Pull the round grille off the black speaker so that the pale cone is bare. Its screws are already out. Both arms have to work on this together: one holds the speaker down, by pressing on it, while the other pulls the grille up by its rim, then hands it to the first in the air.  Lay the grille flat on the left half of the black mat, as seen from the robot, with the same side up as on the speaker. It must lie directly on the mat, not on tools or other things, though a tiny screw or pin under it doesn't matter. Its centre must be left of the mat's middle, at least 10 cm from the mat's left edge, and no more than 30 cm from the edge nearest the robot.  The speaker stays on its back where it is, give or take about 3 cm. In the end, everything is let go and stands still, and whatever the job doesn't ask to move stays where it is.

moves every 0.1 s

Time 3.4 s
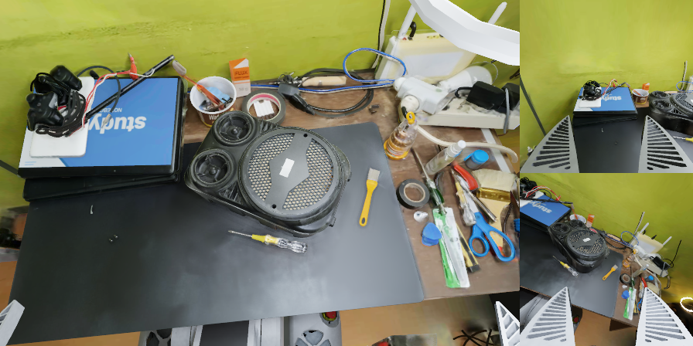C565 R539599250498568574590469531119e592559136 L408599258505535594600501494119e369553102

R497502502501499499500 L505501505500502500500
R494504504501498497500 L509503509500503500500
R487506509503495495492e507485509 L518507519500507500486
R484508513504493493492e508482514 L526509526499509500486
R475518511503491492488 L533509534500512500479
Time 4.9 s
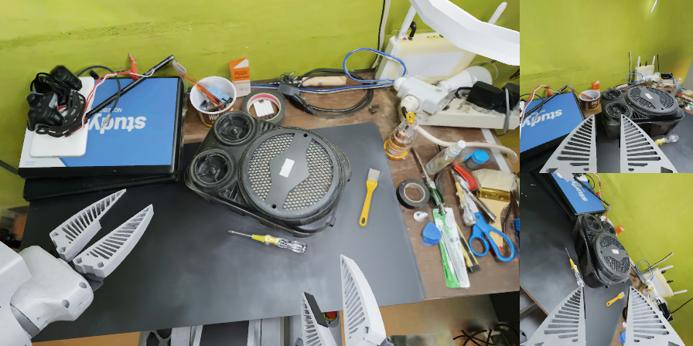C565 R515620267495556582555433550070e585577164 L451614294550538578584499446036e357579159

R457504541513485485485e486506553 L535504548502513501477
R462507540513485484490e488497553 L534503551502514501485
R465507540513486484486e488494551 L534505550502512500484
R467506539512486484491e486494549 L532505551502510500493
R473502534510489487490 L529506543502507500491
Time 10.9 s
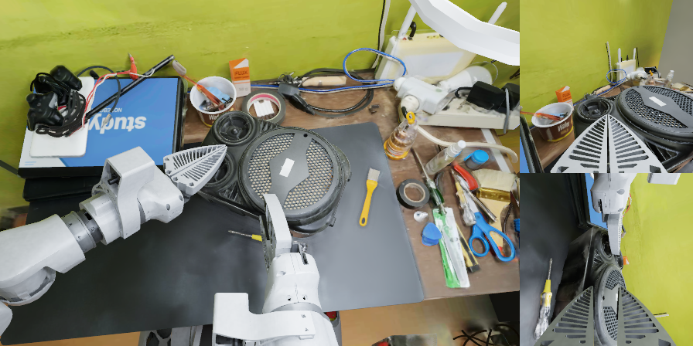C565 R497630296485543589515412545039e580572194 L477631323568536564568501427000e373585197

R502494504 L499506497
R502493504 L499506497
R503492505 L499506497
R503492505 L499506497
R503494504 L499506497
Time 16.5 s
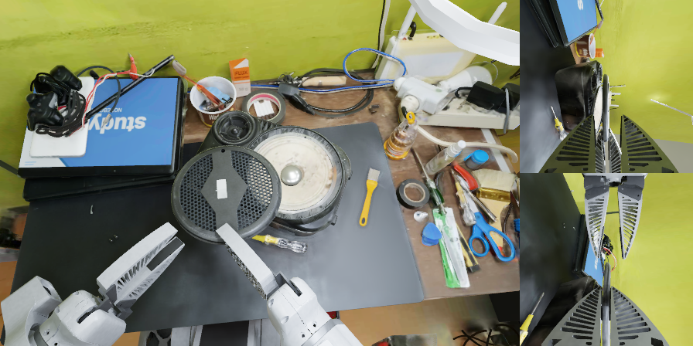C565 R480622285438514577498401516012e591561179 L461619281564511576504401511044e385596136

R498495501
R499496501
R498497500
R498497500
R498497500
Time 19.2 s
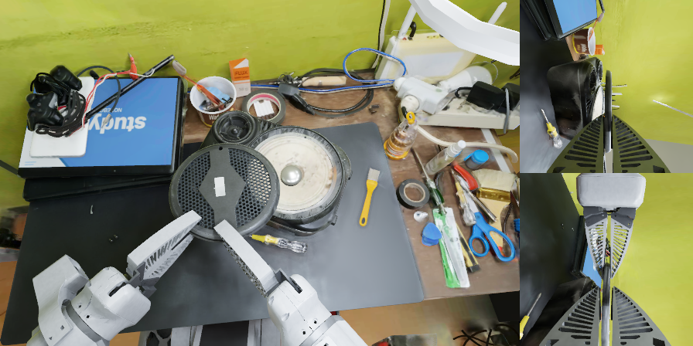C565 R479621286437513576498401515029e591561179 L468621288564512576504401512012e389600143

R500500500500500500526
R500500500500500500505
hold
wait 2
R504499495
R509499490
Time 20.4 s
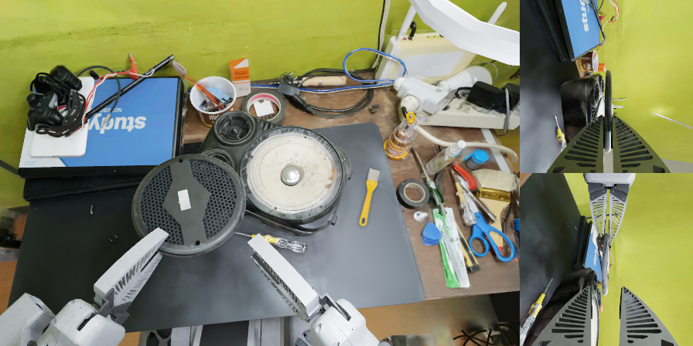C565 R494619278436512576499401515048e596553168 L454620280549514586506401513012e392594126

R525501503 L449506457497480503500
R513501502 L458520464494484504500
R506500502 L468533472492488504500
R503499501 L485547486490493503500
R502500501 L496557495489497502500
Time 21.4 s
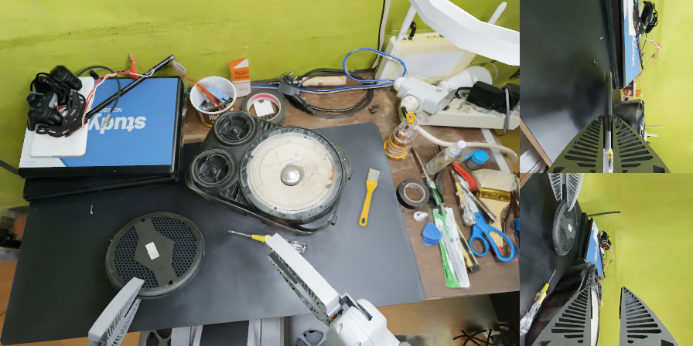C565 R498620278437513577499401515048e596551166 L438648268527535590512406533012e402588112

L500502500
hold
hold
L499503500500500499519
L499504500500500500519
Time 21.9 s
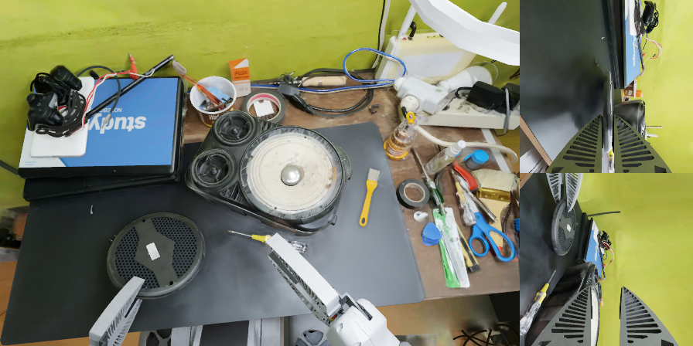C565 R498620278437513577499401515048e596551166 L438649268527535590512406533022e402588112

L499507497500500500513
L499510494
L498516490
L496519488
L495517485
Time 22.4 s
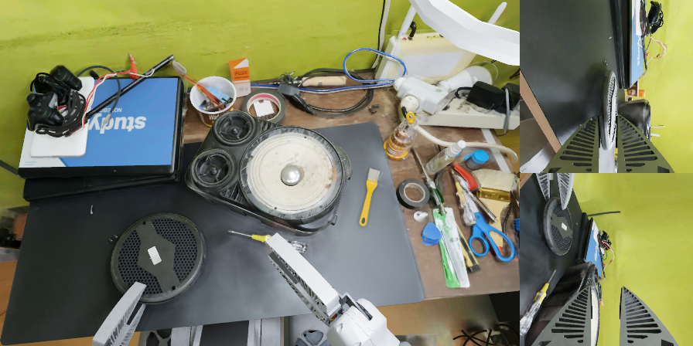C565 R498620278437513577499401515048e596551166 L437654265527534590512406532029e401587111

L494512483
L494508480
L493505478
L493498475499500500505
L493491473499501500505
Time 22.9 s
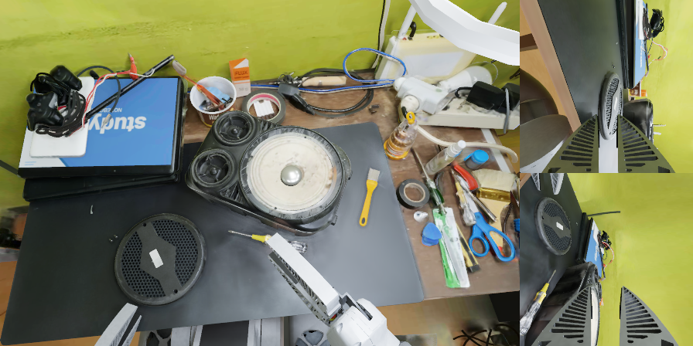C565 R498620278437513577498401515049e596551166 L434655255527534590512406532031e400581106

L494478472499501500513
L495469473499500499511
L497468480499500499514
L499471487499500500509
L501483493499500500505
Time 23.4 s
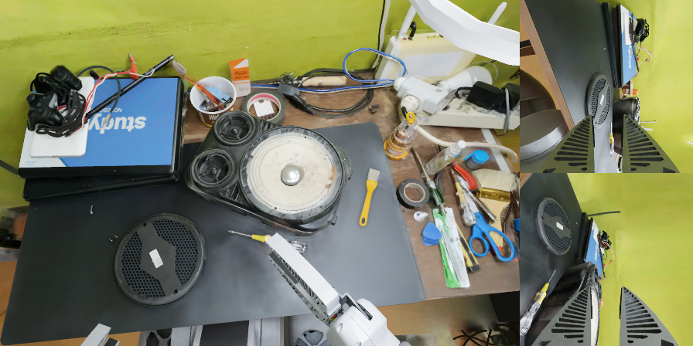C565 R498620278437513577498401515049e596551166 L431641247527534590513406532049e398570096

L501495496
L501501498
hold
hold
hold
hold
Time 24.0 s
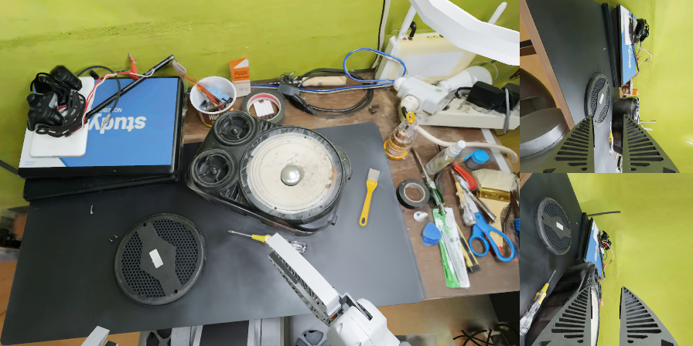C565 R498620278437513577498401515049e596551166 L432641247527535590512406533049e399569095

hold
hold
hold
hold
hold
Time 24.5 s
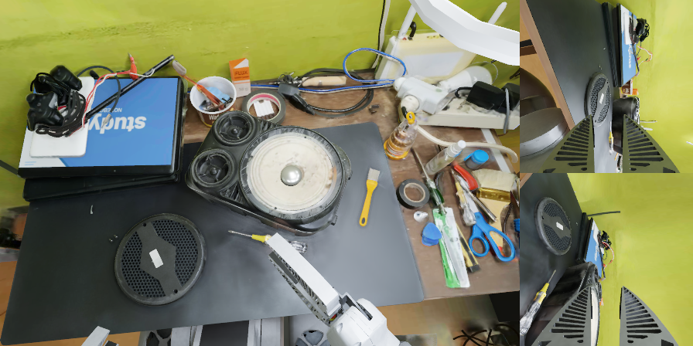C565 R498620278437513577498401515049e596551166 L432641247527535590512406533049e399569095

hold
hold
hold
hold
hold
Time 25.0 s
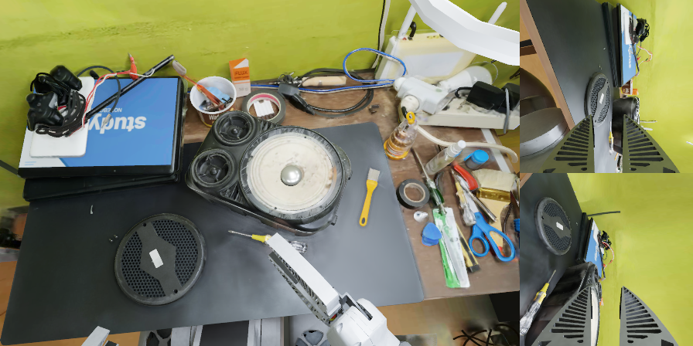C565 R498620278437513577498401515049e596551166 L432641247527535590512406533049e399569095

done
